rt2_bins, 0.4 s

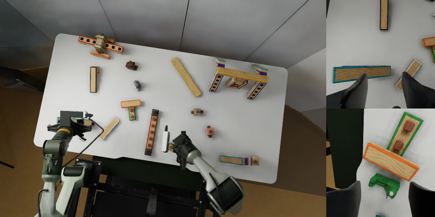R 159 -126 98, -19 -15 -97, 97 13 -21, 54. L 216 340 228, 45 10 -89, 17 -99 -3, 46. Camera 210 -23 1295, 11 2 -99, 18 -98 0

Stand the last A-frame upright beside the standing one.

0 127 166 126 155 137 130 115 128 128 128 128 128 128 138
